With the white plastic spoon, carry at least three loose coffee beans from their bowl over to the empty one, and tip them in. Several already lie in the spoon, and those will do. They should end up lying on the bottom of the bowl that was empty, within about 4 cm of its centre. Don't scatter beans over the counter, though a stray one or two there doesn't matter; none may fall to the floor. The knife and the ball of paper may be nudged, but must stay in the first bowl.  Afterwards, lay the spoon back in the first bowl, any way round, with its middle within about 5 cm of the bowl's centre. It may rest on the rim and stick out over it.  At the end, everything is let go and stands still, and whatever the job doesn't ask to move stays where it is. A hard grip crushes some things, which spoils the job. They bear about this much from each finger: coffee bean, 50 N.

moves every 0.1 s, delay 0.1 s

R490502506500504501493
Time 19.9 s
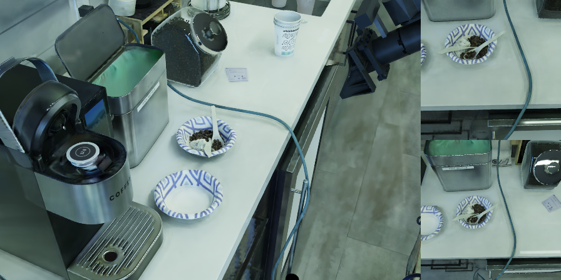C540 R568641463430563533542499591074

R480504511500509501494
R469509516499514501494
R463517519498518500495
R467519518497518499500
R468518518498519500496
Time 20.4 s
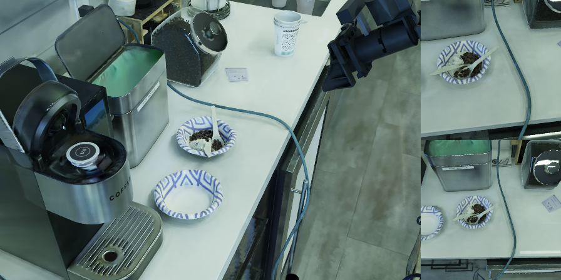C540 R558642467431560541552502585060

R465515518499520502492
R466515517500519502500
R466519516499520502495
R465521516499521503492
R466520514500520504500
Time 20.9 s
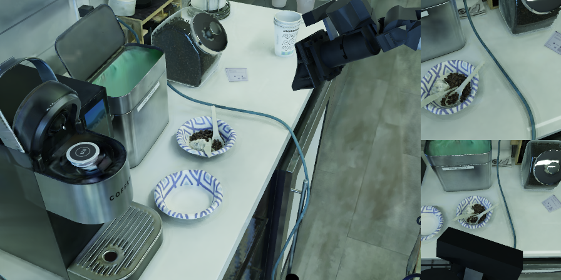C540 R544646473439558554569505572047

R466523513500520504495
R465524513500520504493
R466523512501519505500
R466526511501519505495
R466527510501520505493
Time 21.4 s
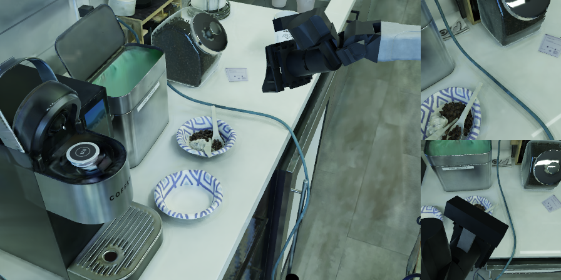C540 R529652478448553567583511555039

R467526509501519505500
R468530508502519506495
R469532507502519506492
R471533507502518505500
R475533506502516505500
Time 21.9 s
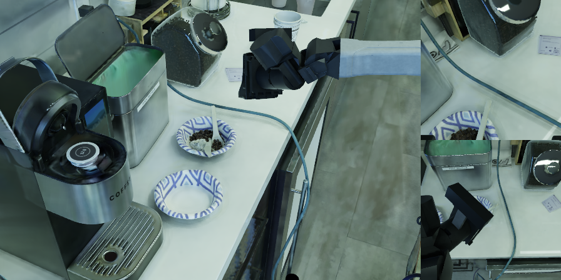C540 R514658481459547578591519536028

R481531505502514503500
R486527504502512502500
R488524503502510502500
R490523502502508501500
R493523500502506499500
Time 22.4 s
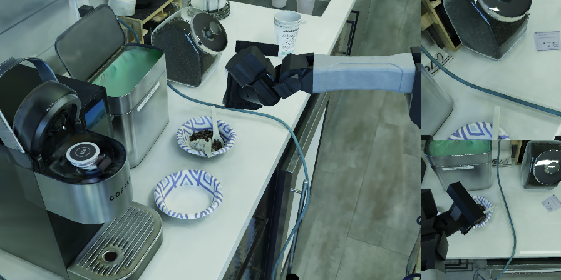C540 R507664483467543584594526523028

R494524500501505498500
R495525499501505498500
R494525499501505498500
R494527499501505497500
R495526499501504497500
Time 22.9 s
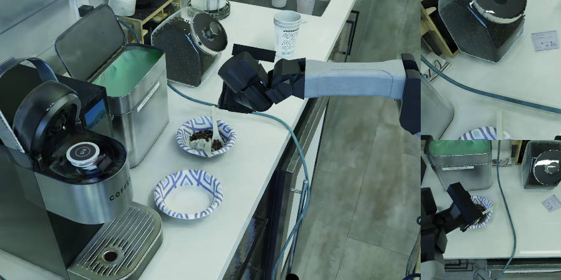C540 R504666484471540587594529518028

R497523498500502497500
R499521498500501496500
R499519498500501496500
R499519498500501496500
R499519498500501496500
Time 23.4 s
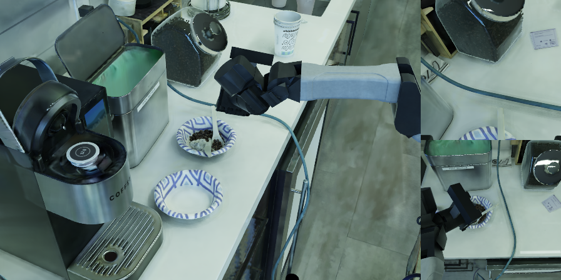C540 R503668484472540587594530516028

R500519497500500496500
R500513498500500497500
R501506499
R501504500
R501504500
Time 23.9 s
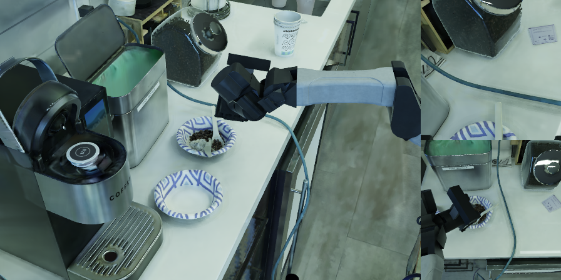C540 R503671483474540588595527516028

R501504500
R501504500
R501503500
R501503500
R501503500
R501502500
hold
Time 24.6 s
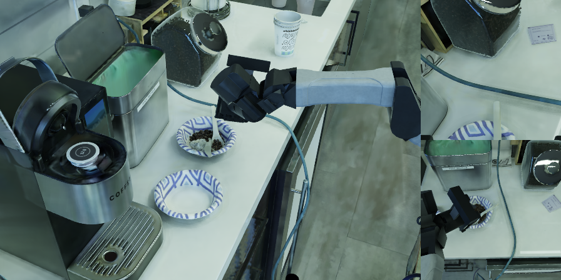C540 R503672483474541588595527515028

hold
hold
R498501507502500500500
R496501513503500500500
R496504524505501498500
R496508531507501496500
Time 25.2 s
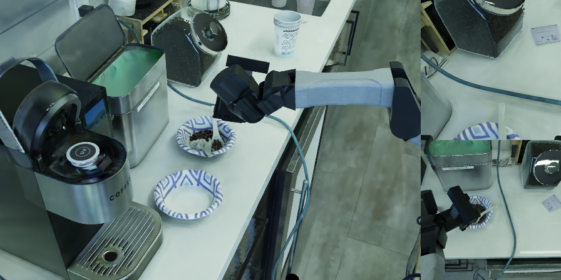C540 R501672484473539588594529517028

R496510542508502496500
R498507549507503496500
R501501541506503496500
R499499534504502499500
R496495527504501501500
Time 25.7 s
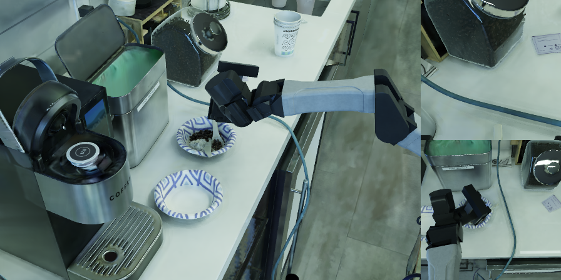C540 R499680497476534591596524516028

R494495524503500503500
R496495520
R498498517
R497498515500499501500
R496498512
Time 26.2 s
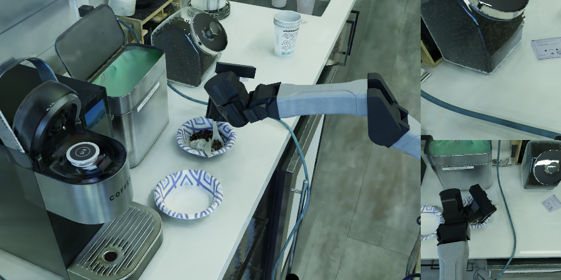C540 R498683502477531592596523516028

R497498512
R497497511500499501500
R498498511
R499500510500499500500
R499499510
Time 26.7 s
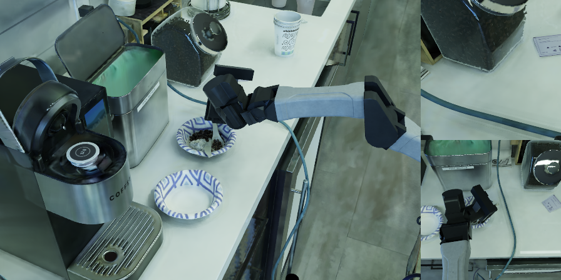C540 R498686503477532592596523516028

R499497509
R499496509
R499495509
R499494509
R499494509
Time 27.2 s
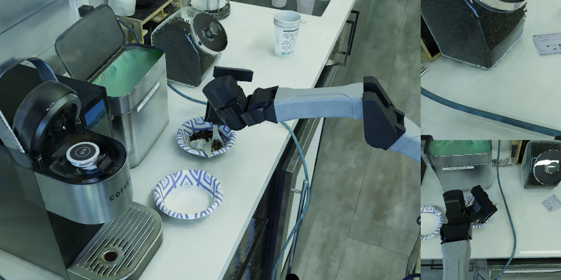C540 R498687503477532592596522516028

R499494508
R499494506
R498495502
R498497499
R498497498
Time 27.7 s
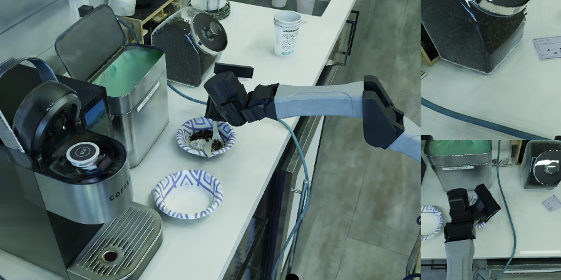C540 R498686506476532592596523517028

R499499498
hold
R500501498
hold
R500501498
hold
R500501499500500499489
R501500500500500499489
R501500500500501500491
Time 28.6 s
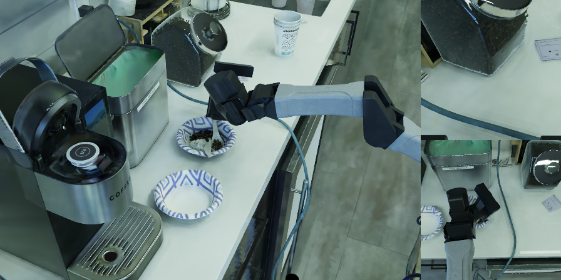C540 R497685506476532592596523517017

R501499500500501500495
R500499500500501500492
R500498501
R500494501501501502493
R501490501501501502493
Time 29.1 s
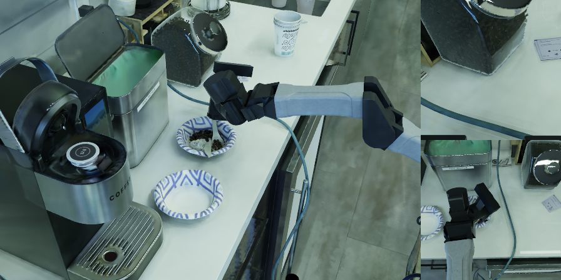C540 R497685506476532592596522517008

R501484501501500502493
R502477501502500503493
R502468500503500504493
R503459500503500504493
R505453500503500504493
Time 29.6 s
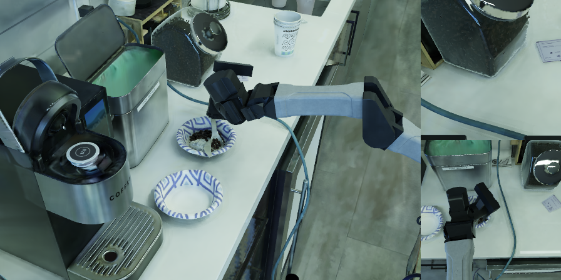C540 R497685506476531592596523517007

R506444500504500506493
R504439500504500507493
R505438500504500508493
R505447500503500507493
R504455500503500506493
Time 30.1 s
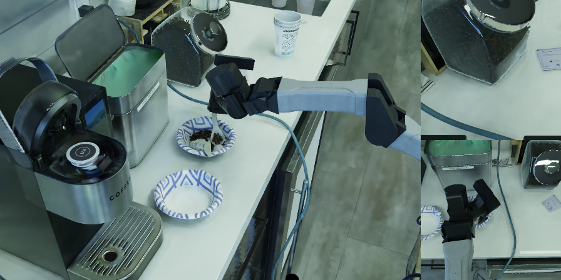C540 R497679506475530592595524518007

R504461499503500505493
R504465499502500505493
R504465499502500505493
R505466500502500505493
R504468500502500504493
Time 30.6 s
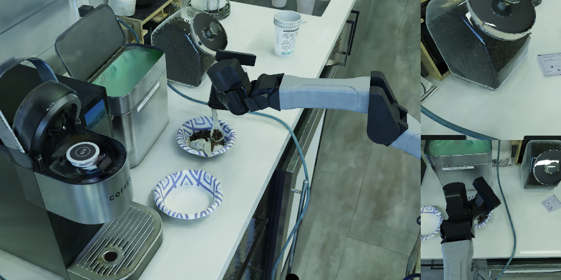C540 R497676506474529592595525519007

R503476499501500503493
R501489499
hold
R500504500
R499503501
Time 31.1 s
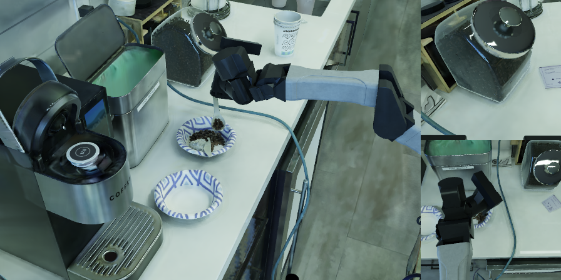C540 R498668506473526593594528519007

R499503501
R499502500
R498502500
R499503500
R499503501
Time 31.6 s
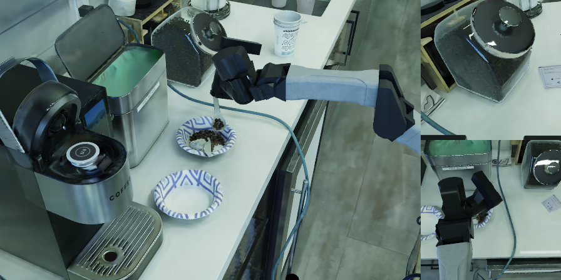C540 R498667506473527593594528519007

R499504501
R499504500
R495505495500498499493
R491506490500495498493
R484508482499490497493
R478511472498485495493
R471513461498481494493
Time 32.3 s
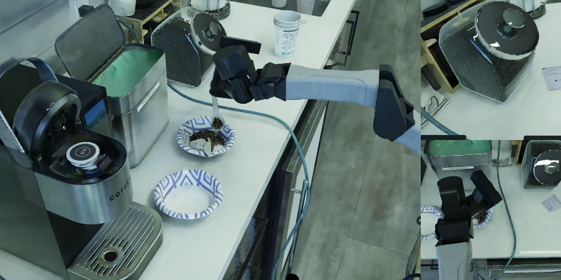C540 R497667505471526592593528522007

R468513455498478494493
R471513459499480495493
R473514460499480495493
R475517460499480494493
R478519463499481493493
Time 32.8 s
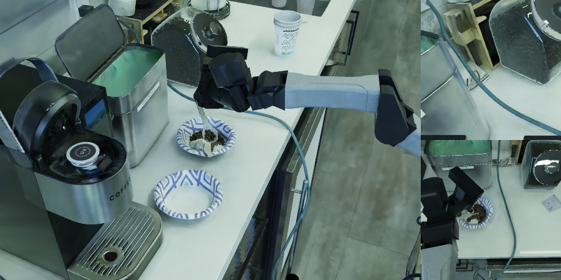C540 R486666491451527583586528542007

R477520459500480493493
R476520456500480494493
R477521458501481494493
R477524456501481495493
R476526455502482495493
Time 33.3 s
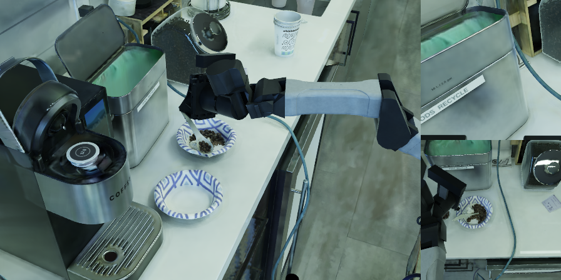C540 R478665477435527571576527559007

R480531459502483494493
R480536457502484494493
R479536456503485496493
R484537464503488495493
R484542464504489495493
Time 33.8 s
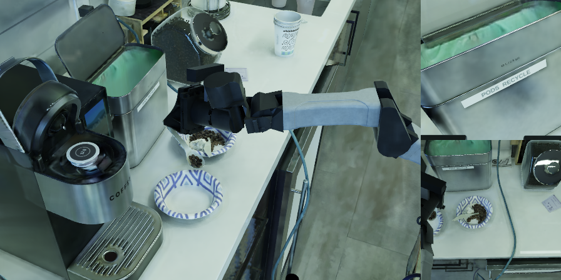C540 R469665462423522559563528572007

R483545464505489496493
R482542470508491498493
R483541475510493499493
R487536482511495500493
R491530488512497501493
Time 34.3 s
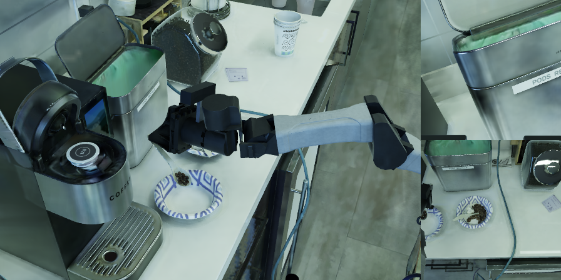C540 R462667451416508553553528580007

R498524491512498501493
R501525492512499500493
R505527489512499499493
R507517488513499501493
R509511486514500503493
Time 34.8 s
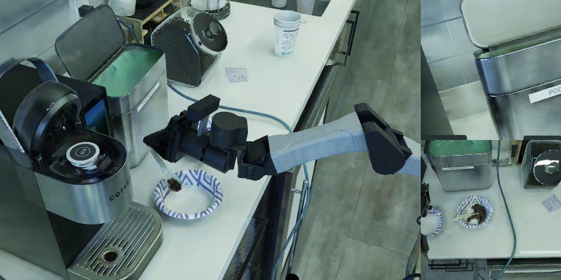C540 R460666449415488551547525585007

R510503485515500505493
R513498484516500507493
R515502484516500506493
R516507485516501504493
R516507484516501504493
